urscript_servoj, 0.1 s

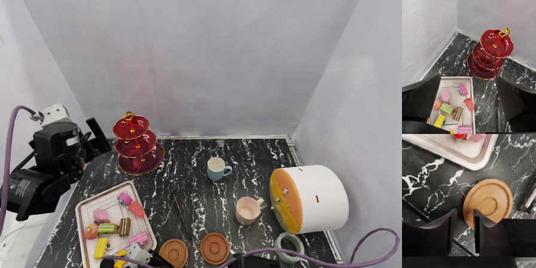R joints 87 115 79 -31 33 24, 108 110 30, 56 28 -78, 73 -61 31, 28. L joints -14 75 104 -52 -37 -23, 334 309 420, 86 40 -31, 46 -88 13, 94. Camera -52 -33 857, 70 0 -71, 0 -100 0
servoj([1.5194, 2.0131, 1.3802, -0.5463, 0.5753, 0.4127]) # right
rq_move(181) # right
servoj([-0.2446, 1.3081, 1.8148, -0.9124, -0.6452, -0.3975]) # left
rq_move(1) # left

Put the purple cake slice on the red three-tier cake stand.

servoj([1.5190, 2.0183, 1.3815, -0.5558, 0.5774, 0.4111]) # right
rq_move(179) # right
